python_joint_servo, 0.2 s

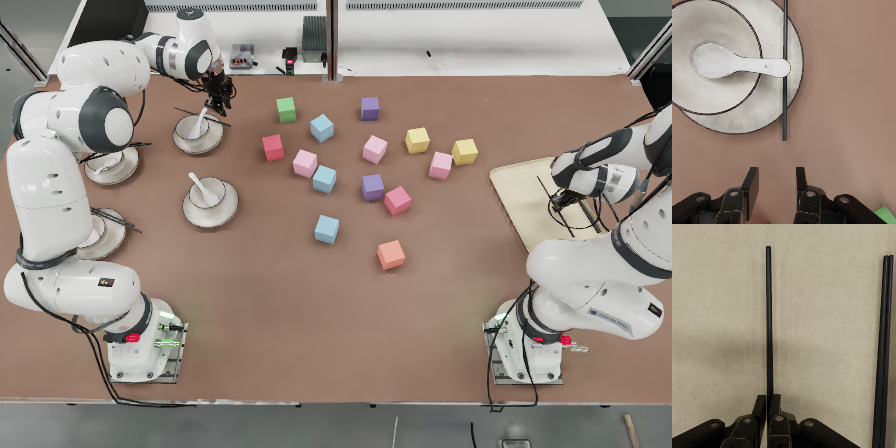R joints -39 10 10 -153 -4 163 -40, 367 -723 40, 1 0 -100, 25 -97 0, 5. L joints -5 39 -10 -86 8 126 -86, 701 370 126, 1 -1 -100, 93 -37 1, 31. Camera -242 -7 1119, 45 0 -89, 0 -100 0
right.servo_j([-0.683, 0.167, 0.167, -2.676, -0.073, 2.852, -0.691])
right.gripper.move(0.005)
left.servo_j([-0.093, 0.675, -0.177, -1.498, 0.138, 2.192, -1.499])
left.gripper.move(0.031)

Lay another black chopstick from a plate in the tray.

right.servo_j([-0.666, 0.224, 0.147, -2.649, -0.113, 2.876, -0.665])
right.gripper.move(0.000)
left.servo_j([-0.090, 0.731, -0.169, -1.431, 0.144, 2.166, -1.486])
left.gripper.move(0.032)
